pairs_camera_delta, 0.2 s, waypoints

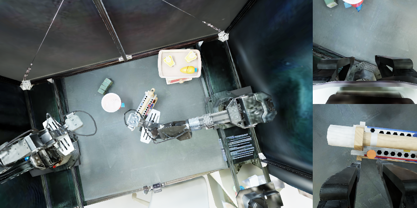R -66 93 852, -44 -7 89, 37 -92 11, 20. L -361 126 740, 8 3 100, 61 79 -7, 39. Camera 1002, 0 -9 -100

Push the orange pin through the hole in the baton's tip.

R: position x=-8 y=-5 z=+18 rotation rx=+0.2 ry=+0.6 rz=+0.5 grip=+1 | L: position x=+0 y=+0 z=+1 rotation rx=+0.0 ry=-0.3 rz=+0.5 grip=+1
